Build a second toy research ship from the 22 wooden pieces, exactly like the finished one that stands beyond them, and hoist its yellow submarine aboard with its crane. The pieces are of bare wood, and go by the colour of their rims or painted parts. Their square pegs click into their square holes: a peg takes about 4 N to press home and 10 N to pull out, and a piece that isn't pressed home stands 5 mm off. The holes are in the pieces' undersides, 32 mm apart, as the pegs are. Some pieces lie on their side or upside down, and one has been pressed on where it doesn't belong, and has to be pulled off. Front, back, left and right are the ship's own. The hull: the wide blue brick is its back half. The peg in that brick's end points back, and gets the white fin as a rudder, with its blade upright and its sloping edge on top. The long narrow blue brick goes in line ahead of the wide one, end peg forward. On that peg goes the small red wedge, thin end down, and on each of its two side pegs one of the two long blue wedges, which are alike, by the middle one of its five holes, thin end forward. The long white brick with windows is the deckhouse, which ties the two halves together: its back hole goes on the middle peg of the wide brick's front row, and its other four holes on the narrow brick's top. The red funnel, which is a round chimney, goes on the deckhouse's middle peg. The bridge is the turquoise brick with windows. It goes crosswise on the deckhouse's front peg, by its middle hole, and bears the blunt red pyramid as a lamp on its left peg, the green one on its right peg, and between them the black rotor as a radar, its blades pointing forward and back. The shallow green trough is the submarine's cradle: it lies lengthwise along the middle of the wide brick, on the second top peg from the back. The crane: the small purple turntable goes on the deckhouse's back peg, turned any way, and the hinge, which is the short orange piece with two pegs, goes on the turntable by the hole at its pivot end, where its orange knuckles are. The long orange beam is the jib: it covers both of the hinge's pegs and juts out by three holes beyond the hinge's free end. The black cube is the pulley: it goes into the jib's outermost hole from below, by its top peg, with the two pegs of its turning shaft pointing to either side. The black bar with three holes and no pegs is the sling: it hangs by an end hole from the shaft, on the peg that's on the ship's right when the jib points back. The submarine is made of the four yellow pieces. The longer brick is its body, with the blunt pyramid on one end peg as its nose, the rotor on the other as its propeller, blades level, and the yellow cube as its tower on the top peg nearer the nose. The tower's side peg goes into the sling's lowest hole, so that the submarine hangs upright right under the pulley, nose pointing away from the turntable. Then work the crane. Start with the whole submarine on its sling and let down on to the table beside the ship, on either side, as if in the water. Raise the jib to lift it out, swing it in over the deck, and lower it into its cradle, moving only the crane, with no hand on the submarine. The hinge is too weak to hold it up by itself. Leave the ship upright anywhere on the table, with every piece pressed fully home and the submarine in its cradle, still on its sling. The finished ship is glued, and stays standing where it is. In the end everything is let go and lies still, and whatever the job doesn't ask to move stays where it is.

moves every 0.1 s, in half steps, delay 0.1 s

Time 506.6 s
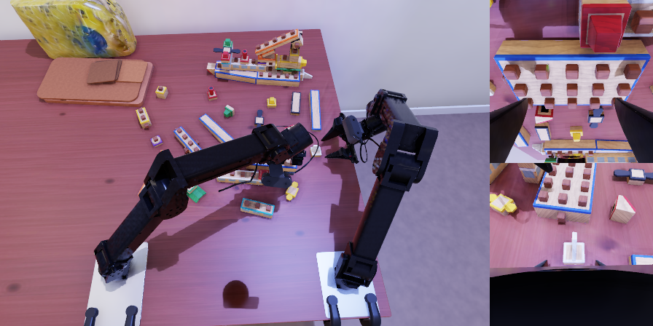C562 R562707372430571494508499400062 L521699365504587550600500491087

R484514504 L501520514
R484512504 L501520512
R486508503 L501520510
R488506503 L500516508
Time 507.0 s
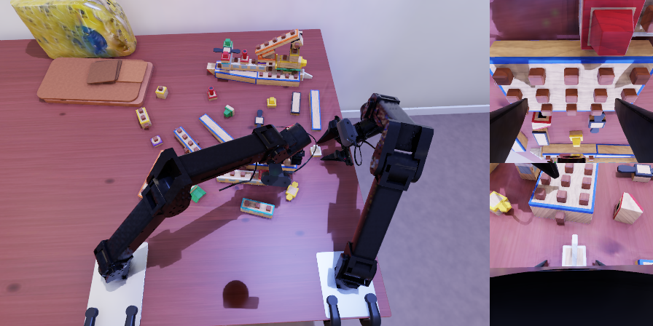C562 R560710372431572494508500400062 L521701367505587550600500491087

R488506503 L500516506
R486508503 L500516508
R486506503 L500516508
R490502502 L500512506
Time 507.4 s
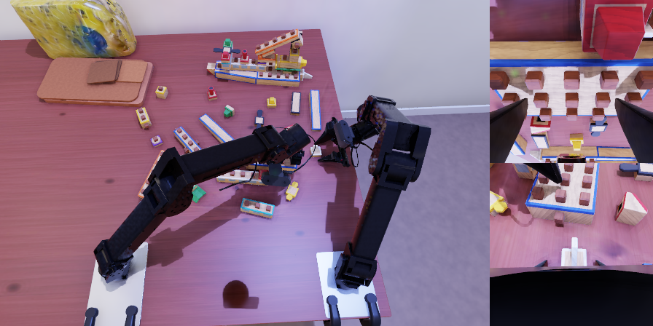C562 R558712372431572495508500400062 L521704368504587550600500491087

R495498503 L500506502
R497496503 L500502500500500500460
R497496503 L500504500500500500460
R497496503 L500504500500500500460
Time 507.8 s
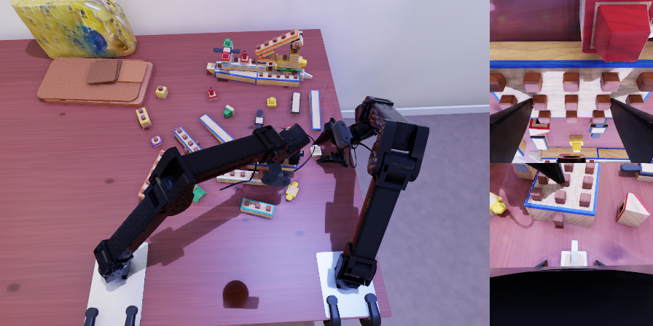C562 R557712372431572494508500400062 L521704368504587550600500491077

R497496503 L500504500500500500460
L500502500500500500460
R500498502500502500460
R500500500500502500460
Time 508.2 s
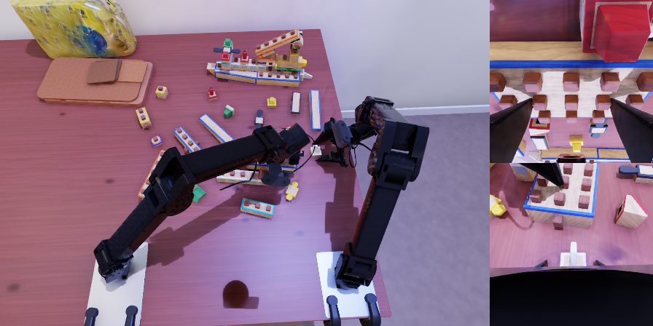C562 R557712372430571495507500400047 L521704368504587550600500491077

R500500500498500500460
R500502500498500500469
R500502498498500500470
R500504498498500500470
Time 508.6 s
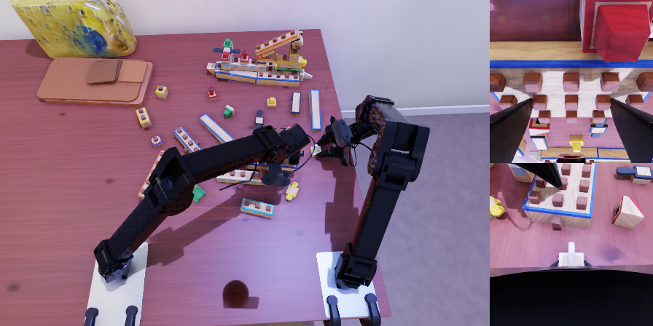C562 R557711373430571495507500400031 L521704368504587550600500491077

hold
hold
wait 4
R500474500
R502446500498502500490
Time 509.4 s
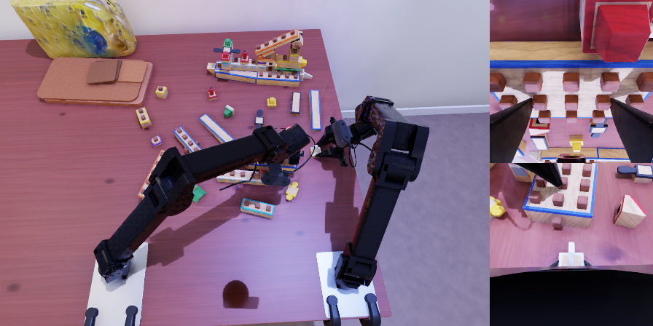C562 R557711373430571495507499400031 L521704368504587550600500491077

R504444499487514499490
R507456496479526497490
R511470495473534499490
R514472499473536499490
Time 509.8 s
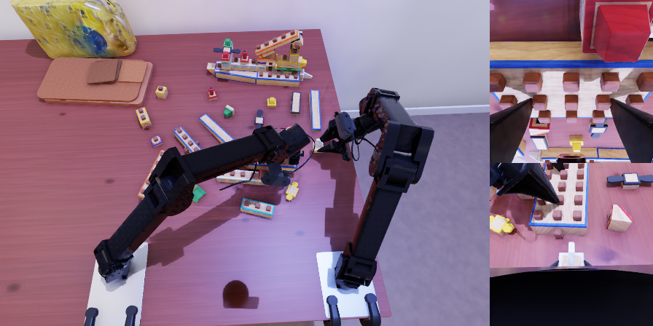C562 R558703372430571495497490401031 L521704368504587550600500491077

R516472498473536499490
R516472498473536499490
R516472500473536501490
R518472499475536500490
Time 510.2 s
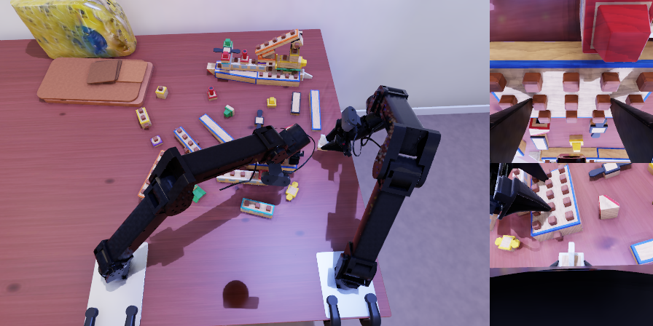C562 R561699372430571499472471408031 L521704368504587550600500491077

R518472499475536500490
R518472499475536500490
R518474499473536501490
R519472501476536502490
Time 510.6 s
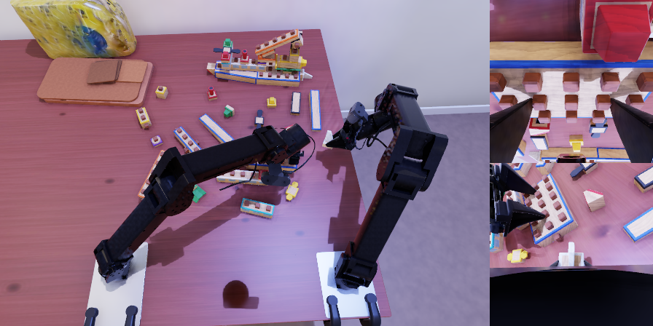C562 R564695371430571502453456423031 L521704368504587550600500491077

R519472501476536502490
R516472500476536502490
R516472500476534502490
R519470501476534502490
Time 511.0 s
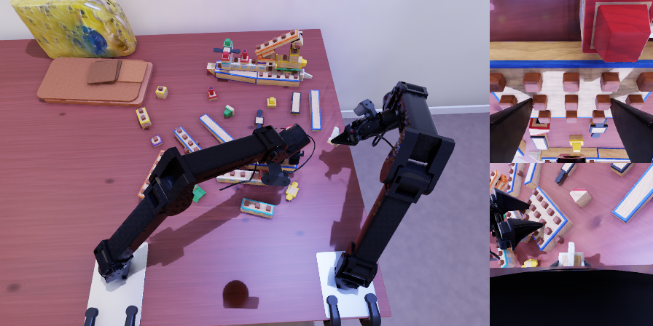C562 R568691371430571506439444444031 L521704368504587550600500491077

R519472501476536502490
R518472499476536504490
R518472499476536504490
R518472499476536504490
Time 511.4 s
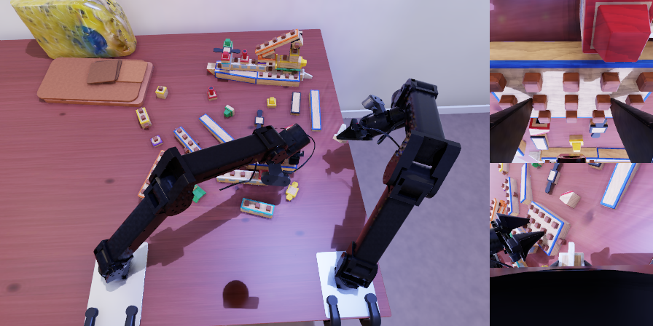C562 R571687370430571509430435469031 L521704368504587550600500491077

R514474497476534504490
R509478494476534504490
R501484487474534504490
R494492483474534504490
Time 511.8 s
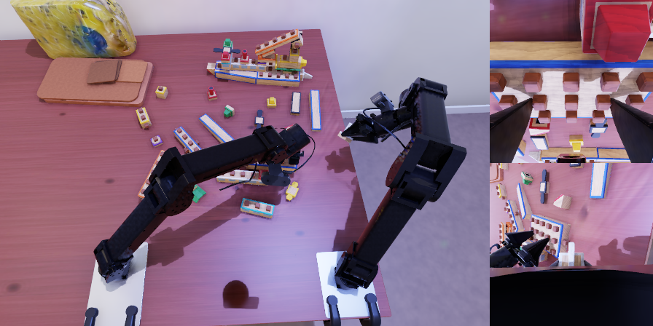C562 R573684368430570512429430497031 L521704368504587550600500491077

R488502486474532504490
R488508493474530503490
R485516500474530503490
R484520504474530503490
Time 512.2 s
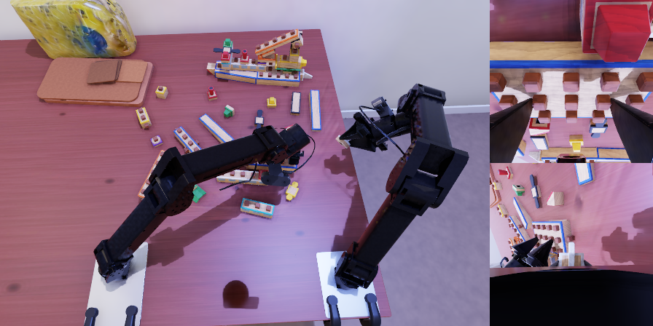C562 R570686365430570512434429525031 L521704368504587550600500491077

R485522506474530503490
R485524506472530503490
R485524506472530503490
R485524506474530503490
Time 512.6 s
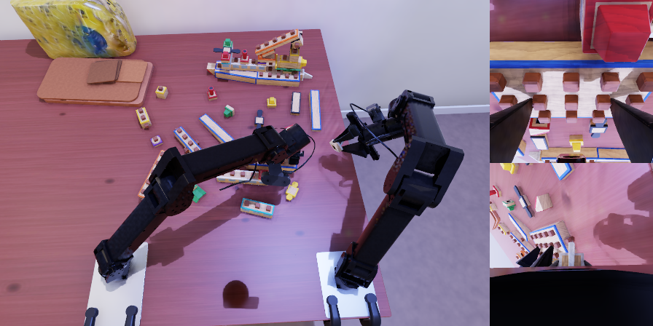C562 R566691365429570510443435551031 L521704368504587550600500491077

R485524506474530503490
R485524508472530503490
R485524508472530503490
R485528506472530503490
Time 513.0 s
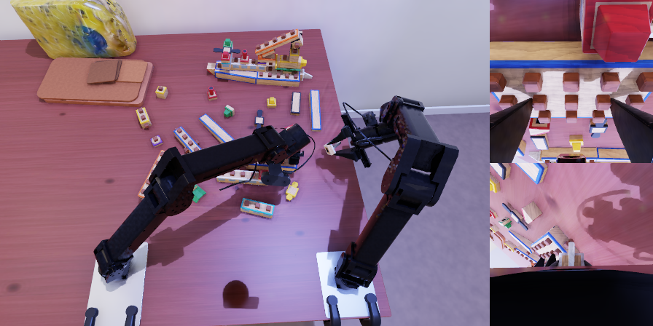C562 R563696365429570509457446572031 L521704368504587550600500491077

R485528506471530501490
R485528506471530501490
R485528506471530501490
R485530506469530502490
